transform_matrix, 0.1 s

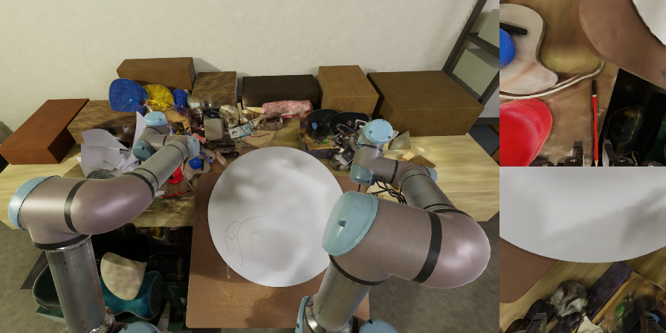R 656 -370 574, 58 0 -82, 60 68 42, 87. L 664 384 456, -1 7 -100, -97 -26 -1, 21. Camera -117 -4 1304, 70 2 -72, 0 -100 -3
right matrix: -0.555 0.600 0.576 0.656 0.733 0.680 -0.001 -0.370 -0.392 0.422 -0.817 0.574; gripper: 0.087
left matrix: 0.255 -0.967 -0.013 0.664 -0.964 -0.256 0.069 0.384 -0.070 -0.006 -0.998 0.456; gripper: 0.021

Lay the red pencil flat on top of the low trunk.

right matrix: -0.555 0.599 0.577 0.657 0.733 0.680 -0.002 -0.370 -0.393 0.422 -0.817 0.574; gripper: 0.088
left matrix: 0.270 -0.963 -0.010 0.644 -0.959 -0.270 0.082 0.410 -0.081 -0.012 -0.997 0.445
